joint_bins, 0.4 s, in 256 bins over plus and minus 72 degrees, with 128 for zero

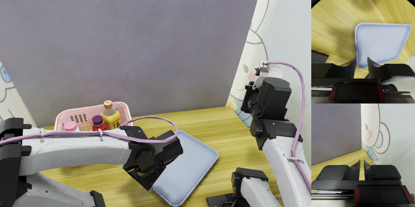R joints -20 26 31 -12 5 1, 240 -328 252, 91 -41 -12, -41 -91 0, 11. L joints -73 65 39 -54 -26 -111, 106 42 73, 46 -3 -89, 57 -75 33, 37. Camera -237 92 635, 79 -14 -60, -18 -98 0

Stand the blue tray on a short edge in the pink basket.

98 128 127 129 125 128 30 129 128 126 130 128 129 111
